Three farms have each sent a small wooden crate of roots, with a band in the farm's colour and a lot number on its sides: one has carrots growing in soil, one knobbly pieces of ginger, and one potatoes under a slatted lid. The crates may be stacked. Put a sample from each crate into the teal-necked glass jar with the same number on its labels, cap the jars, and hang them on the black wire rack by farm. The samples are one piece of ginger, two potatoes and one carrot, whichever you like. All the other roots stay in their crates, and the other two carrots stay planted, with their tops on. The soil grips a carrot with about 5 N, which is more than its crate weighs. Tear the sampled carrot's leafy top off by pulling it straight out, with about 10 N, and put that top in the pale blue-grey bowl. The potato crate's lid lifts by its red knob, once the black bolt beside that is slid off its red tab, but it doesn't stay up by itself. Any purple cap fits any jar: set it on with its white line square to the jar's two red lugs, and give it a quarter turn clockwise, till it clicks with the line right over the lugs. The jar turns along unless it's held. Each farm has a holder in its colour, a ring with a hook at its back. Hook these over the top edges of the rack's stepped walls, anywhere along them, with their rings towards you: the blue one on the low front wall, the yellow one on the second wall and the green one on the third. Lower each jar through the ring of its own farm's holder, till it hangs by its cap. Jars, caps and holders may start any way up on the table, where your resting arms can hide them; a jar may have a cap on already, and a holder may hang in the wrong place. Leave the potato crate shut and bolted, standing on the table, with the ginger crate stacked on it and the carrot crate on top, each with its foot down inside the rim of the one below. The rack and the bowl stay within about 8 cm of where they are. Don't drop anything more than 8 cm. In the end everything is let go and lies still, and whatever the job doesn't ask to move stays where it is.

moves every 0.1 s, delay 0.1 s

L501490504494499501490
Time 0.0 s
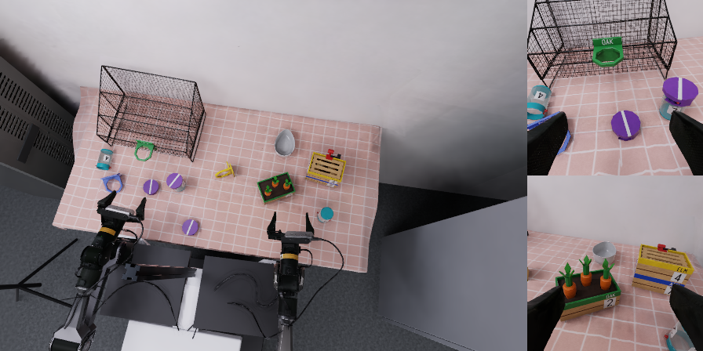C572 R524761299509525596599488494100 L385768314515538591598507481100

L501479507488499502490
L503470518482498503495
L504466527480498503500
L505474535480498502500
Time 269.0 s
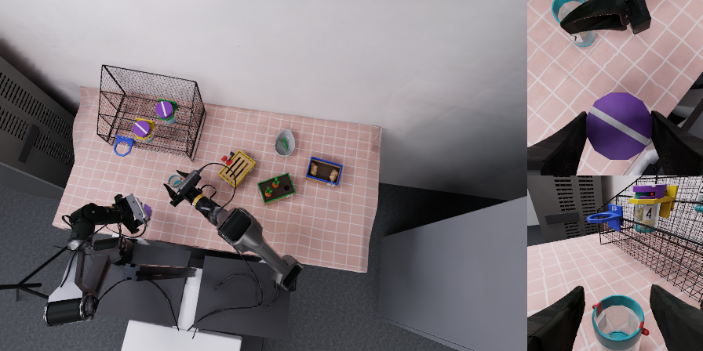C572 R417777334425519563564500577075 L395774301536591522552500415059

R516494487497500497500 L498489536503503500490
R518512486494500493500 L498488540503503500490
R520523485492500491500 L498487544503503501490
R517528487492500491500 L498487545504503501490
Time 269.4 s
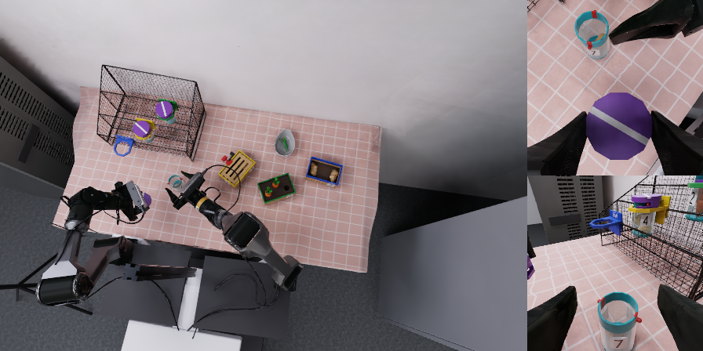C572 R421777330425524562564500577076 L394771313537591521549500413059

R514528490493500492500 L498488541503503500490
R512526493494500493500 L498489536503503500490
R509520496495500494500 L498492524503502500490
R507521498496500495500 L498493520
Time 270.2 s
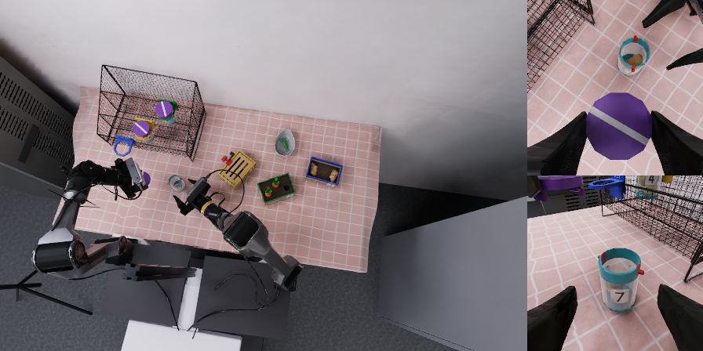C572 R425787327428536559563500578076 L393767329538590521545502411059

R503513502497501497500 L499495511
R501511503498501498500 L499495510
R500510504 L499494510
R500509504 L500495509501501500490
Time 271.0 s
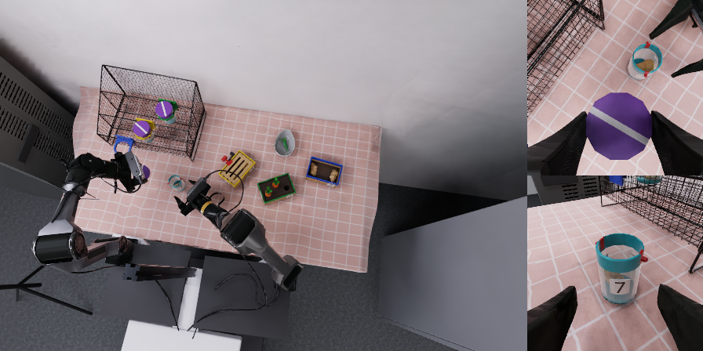C572 R424791327428538558563500578076 L392766333538590521544502410059

R502502502 L500497501
R503502502 L500498501
R502502502
R502502502
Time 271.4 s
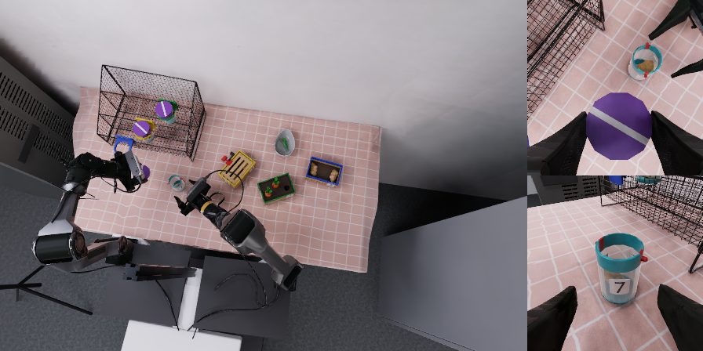C572 R424791328429538558563500577076 L392766334538590521544503410059

R502502501
hold
hold
hold
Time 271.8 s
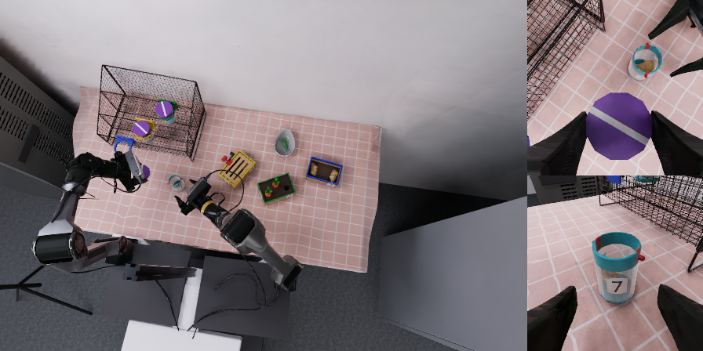C572 R424791328429539559564500577076 L392765334538590521544503410059

hold
R494505506
R488508510
R488507510
R489506509
R489505508
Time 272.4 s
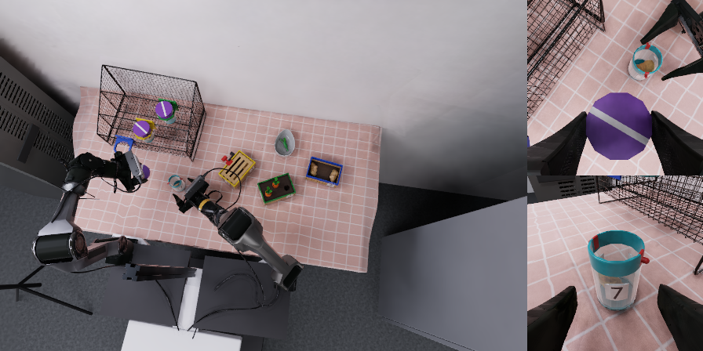C572 R421794331429539559564500577076 L392765334538590521544503410059

R490504508
R491503507
R493502505
R494502504
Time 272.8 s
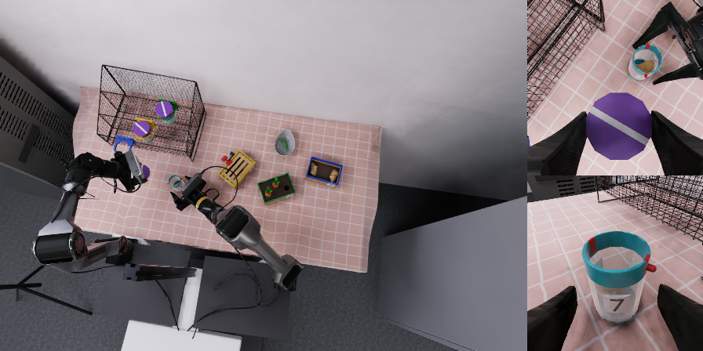C572 R418796333429539558564500577076 L392765334538590521544503410059

R494502505
R493502505
R493502504
R496501503
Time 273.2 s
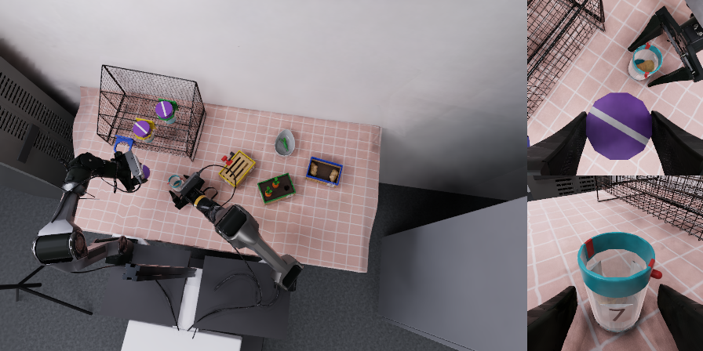C572 R417797335429539558564500577076 L392765334538590521544503410059

R497500501
R498499500
R499498500
R499498500
R499498500
R499498500
R499498500
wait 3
R499499500500500499460
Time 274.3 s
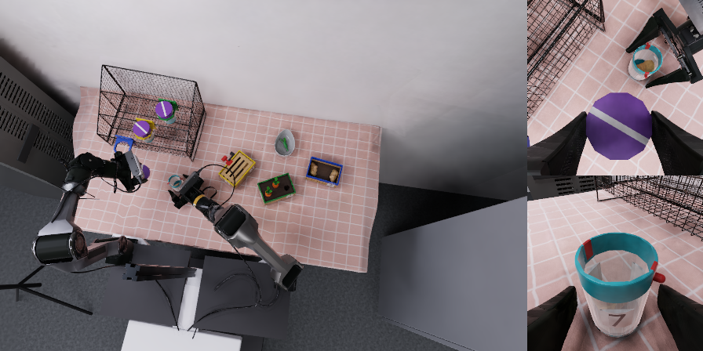C572 R416797335429539558564500577076 L392765334538590521544503410059

R499499499500500499460
R499499499500500500460
R500498500500500500460
R500498500500500500460
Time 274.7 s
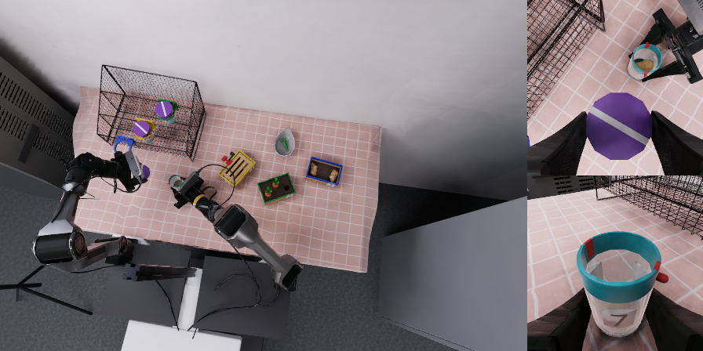C572 R416797335429540558564500577048 L392765334538590521544503410059

R500499500500500500460
hold
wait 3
R499490499501504500490 L509500496500504500490
R499482498501508500490 L518500492500508500490
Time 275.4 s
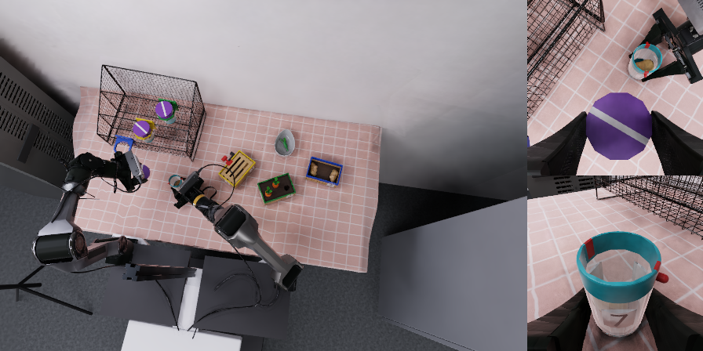C572 R416797335430541559565500576048 L393766333538590521543503410059

R499484498501507500490 L515500493500507500490
R499486498501506500490 L515500492500507500490
R499489498501506499490 L515500492500506500490
R500489498501506499490 L515500491500507500490
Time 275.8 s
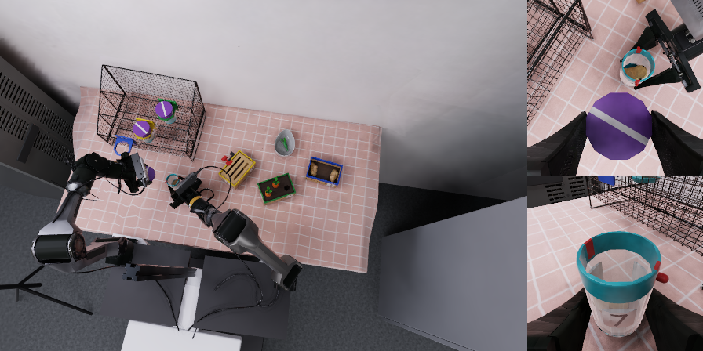C572 R416792335435540565571500571048 L398765332540590517534503406059

R500491499501504500490 L510500494500504500490
R499492499 L508501495499503500490
R498493499501501500490 L508501495499503500490
R498493499501502500490 L508501495500504500490
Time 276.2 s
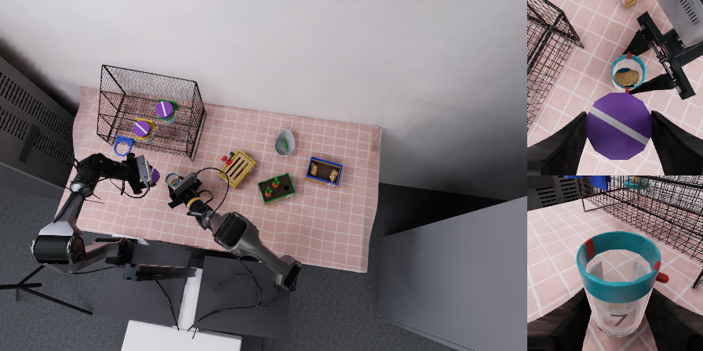C572 R416789334438540568574500568048 L402765330541590515529503404059

R498493499 L508500495500503500490
R498494500 L508500496500503500490
R498495501 L508501496499503500490
R497496500 L505501497
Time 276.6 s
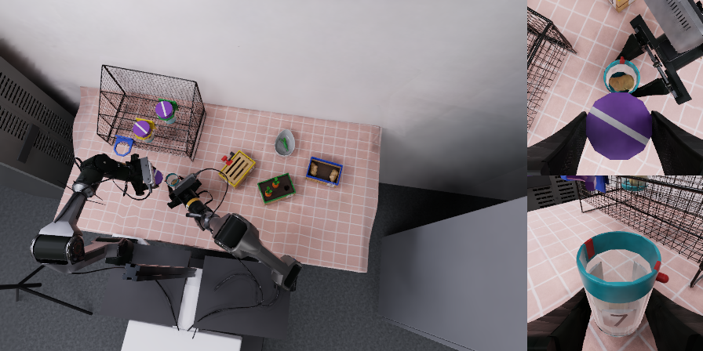C572 R416789334440540569575500566048 L405765329541590513524503403059

R497496500 L503500498
R497497500
R498497501
R499498501
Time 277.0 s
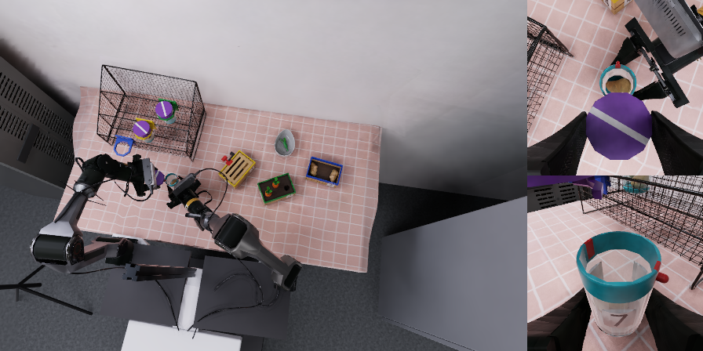C572 R415788334439540569575499566048 L405765328542590513523503403059

hold
hold
hold
L510500500502500499490
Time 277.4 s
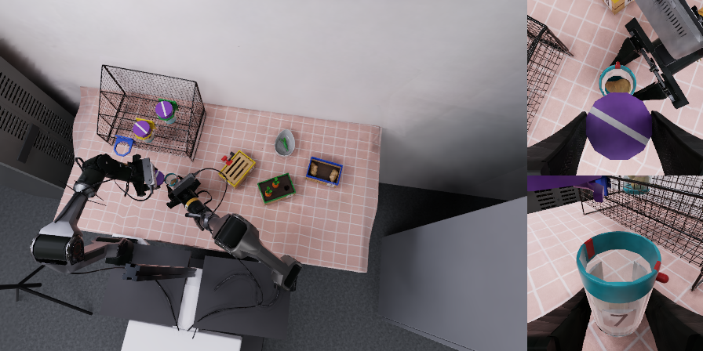C572 R415788334439540569575499566048 L405765328541590513524503403059

L521500501505500497490
L525500503508500496490
L525501504511499495490
L519503503512498494490
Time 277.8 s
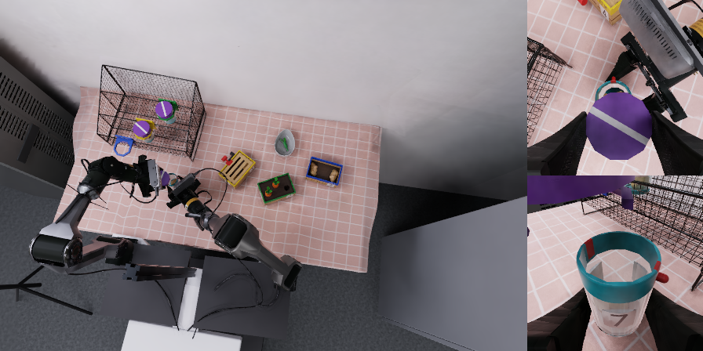C572 R415788334439540569575499566048 L412765328544588517522508403059

L513504503512498494490
L506504503511499495490
L502504503509499496490
L500505502506499497490
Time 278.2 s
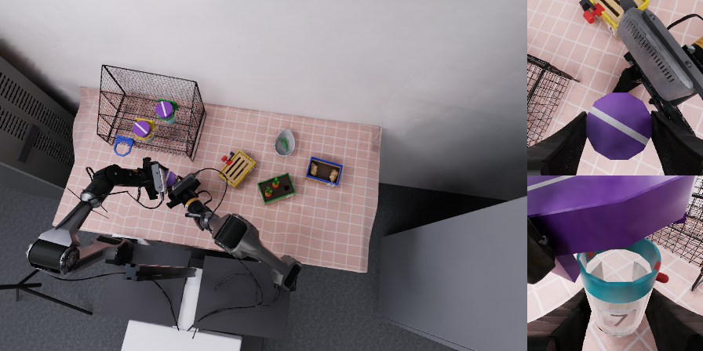C572 R415788334439540569575499566048 L415767329549583527524517404059

L500507502504499499490
L499508502
L499508502
L499509501
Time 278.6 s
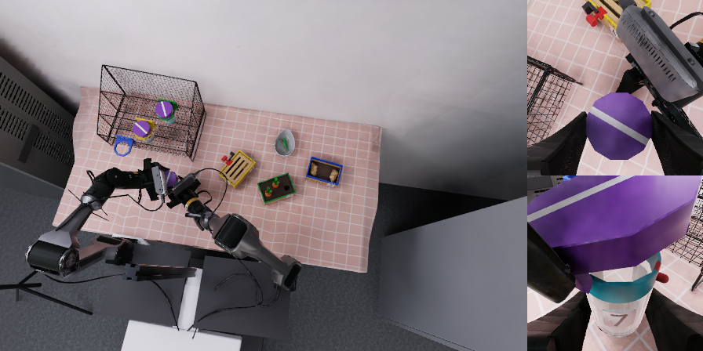C572 R415788334439540569575499566048 L416768329549582530524520405059

L500510501
L500510503
L501509506
L501510505
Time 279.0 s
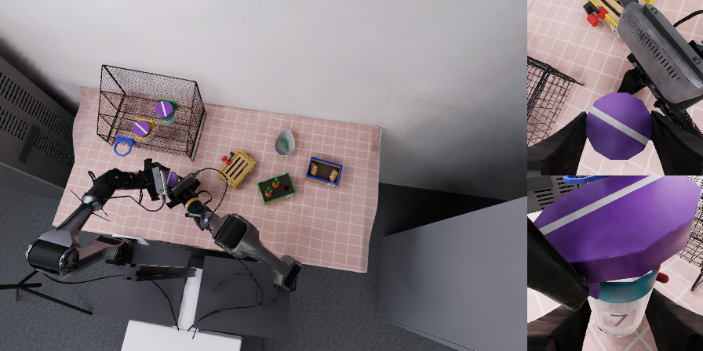C572 R415788334439540569575499566048 L416769330549582530524521405059

L501510505
L500510504494500502490
L500511504487500504490
L499512503483499506490
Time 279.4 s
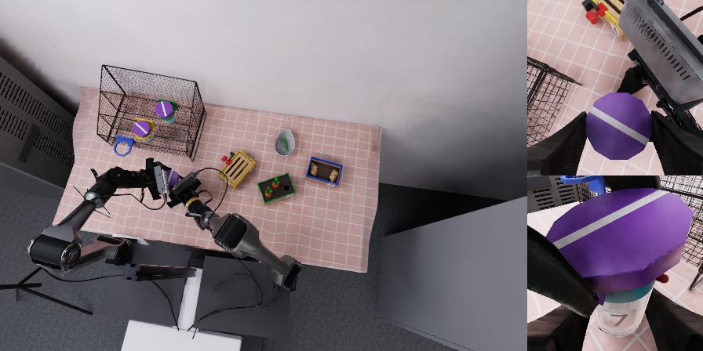C572 R416788335440540569575499566048 L416772331548584526523516404059

R498500498 L499512502482499506490
R498500498 L499510501487499505490
R499500498 L499509499493499503490
L499508498497500501490
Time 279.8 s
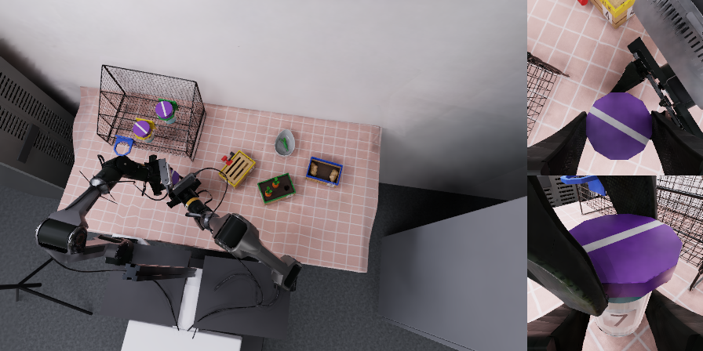C572 R416788335439540569575499566048 L416774331544589513523502403059

L500506499
L500506500
L500505499
L500505499
L500505500
L500505500
L500504500
L500504499
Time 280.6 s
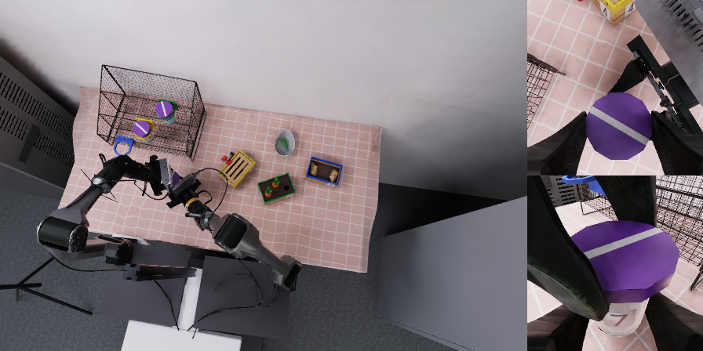C572 R416788334440540569575499566048 L416775331544589512523501403059

L499503499
L499502499
R499498501 L499502499
R499498501 L499502499
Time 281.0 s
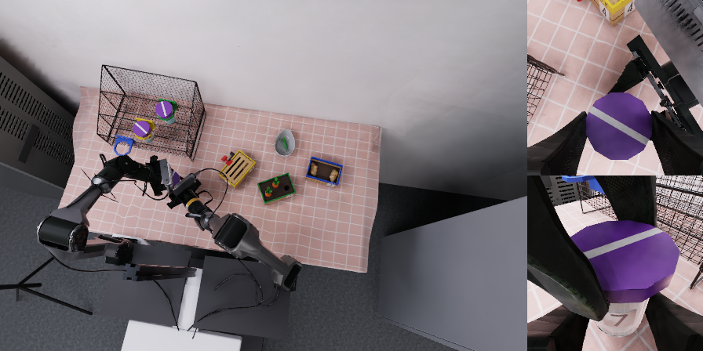C572 R416788334440540569575499566048 L416775331544589512523501403059

R499498501
R499498501
R499498501
R499498501
R499498501
R499498501
R499498501
R499498501
R499498501
R499498501
R499498501
R500498501
R500498501
R500498501501494500490 L499500500500506500490
R500499501501488500490 L499500501500513501490
R499498499500482500490 L499499501501519501490
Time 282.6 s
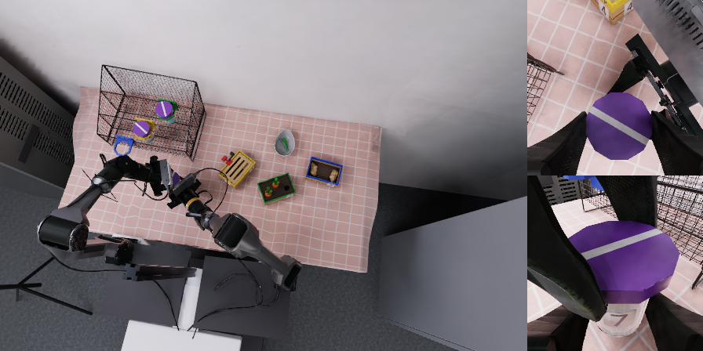C572 R416789334437541566571499570048 L416776331544589510519501402059

R499496498500479501490 L500498500501521500490
R499497497500478500490 L500497500501522500490
R500497496500478500490 L501497499501523501490
R500497497500479501490 L500497500501523501490
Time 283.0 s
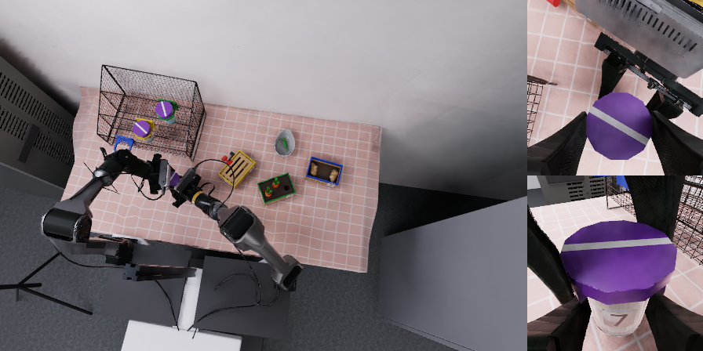C572 R415789334423541549553499585048 L415776331545589500497501400059

R499497497500479501490 L500497500501523501490
R499497497500480501490 L500497500501521500490
R499497497500481501490 L500497498501520500490
R499497497500488501490 L500497499501514501490
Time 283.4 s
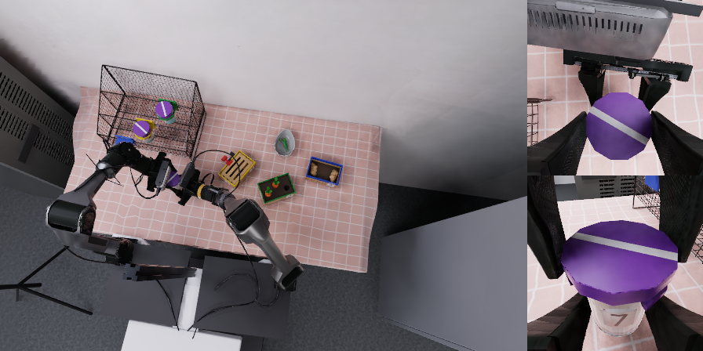C572 R415789334414542530533499594048 L415776331544589490475502403059

R500497498500494502490 L500497500500508501490
R500497500 L501497500500504500490
R500497501 L501497501
R500497500 L500497501
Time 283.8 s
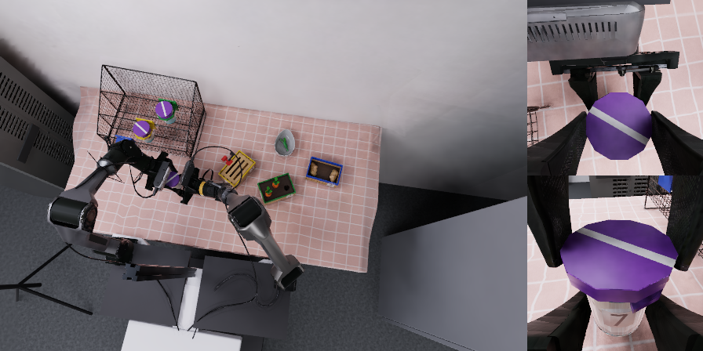C572 R415789333413542526528499596048 L415776331543589488470501405059

R500497501 L500497501
R500497500 L500498500
hold
hold
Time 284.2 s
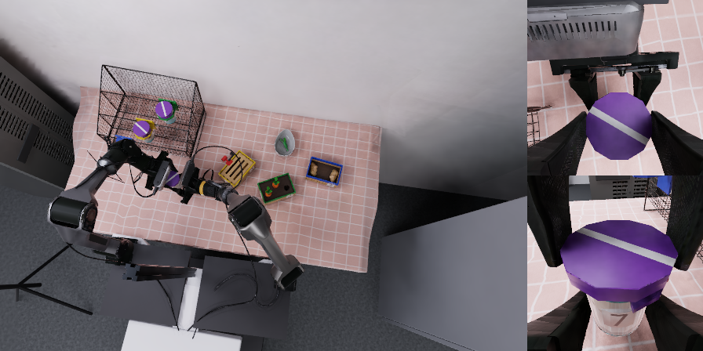C572 R416789334413541526528500596048 L415775332544589488470501405059

hold
R500499499500500500540
R500499499500500500540
R501500499500500500540
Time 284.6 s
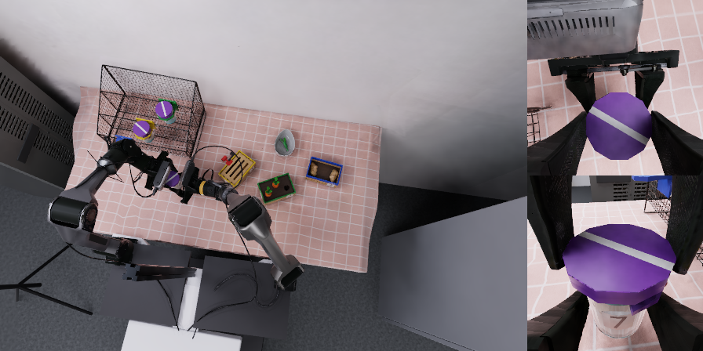C572 R414785333410536525526499596073 L414776331542590487465503406059

R506512500498502496527 L502497500499497500490
R521512496497503494512 L496492503499489499490
R534505492496503494500 L490489506499482499490
R534501492497502495500 L489488507500482499490
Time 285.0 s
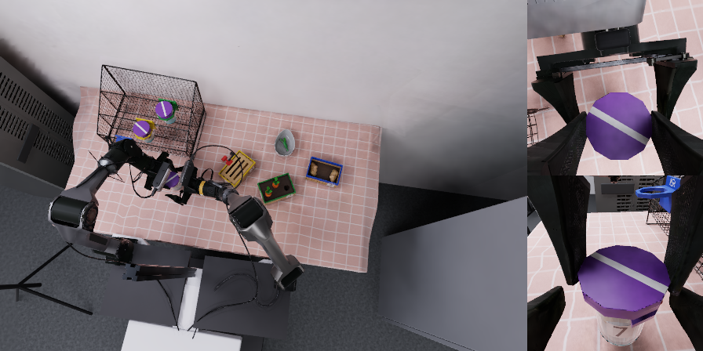C572 R417784331411537525527499596099 L413775331542590488470502405059

R535497507502504493500 L487486508500481498490
R536497517505506491500 L485485509501480498490
R535499521506507490500 L485485509501480498490
R536503527507509487500 L484483510501479498490
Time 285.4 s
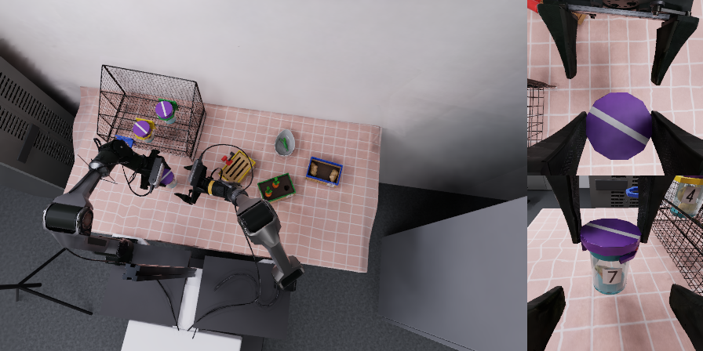C572 R427780335413539531530492595099 L409772333544590495487501401059

R535505531507510485500 L484482510501479498490
R532506530507509486500 L485483509501480498490
R533504532507510486500 L484482509501480499490
R535502534508510485500 L483480509501479499490
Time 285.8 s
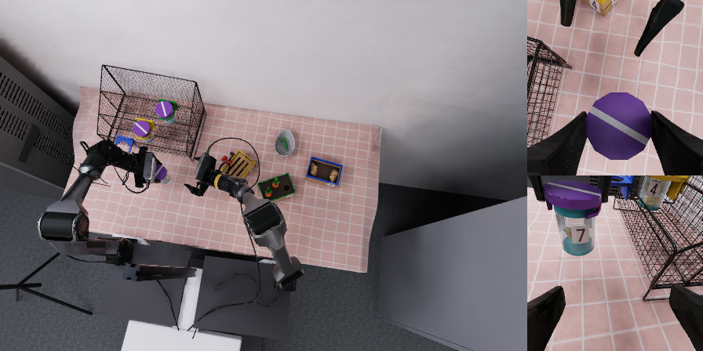C572 R436779345423547543536477590099 L404767336545589506509502400059

R533501532507510486500 L483481508501481499490
R536500533507511486500 L482480509501481499490
R538500533506511486500 L481479509501481499490
R538500532506512486500 L482478510502481499490
